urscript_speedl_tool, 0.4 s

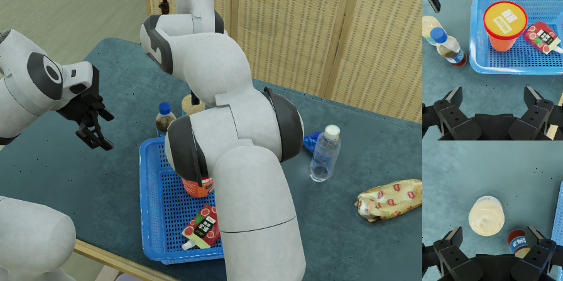R -48 920 952, -4 100 -1, 13 0 -99, 85. L -240 851 741, 49 87 7, 13 1 -99, 85. Camera 1062, 0 77 64, 100 0 0

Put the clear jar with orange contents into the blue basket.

speedl(in_tool([-0.009, -0.027, 0.004, -0.01, 0.06, 0.00]), a=5) # right
rq_move(0) # right
speedl(in_tool([0.001, 0.000, 0.000, 0.00, 0.00, 0.00]), a=5) # left
rq_move(0) # left
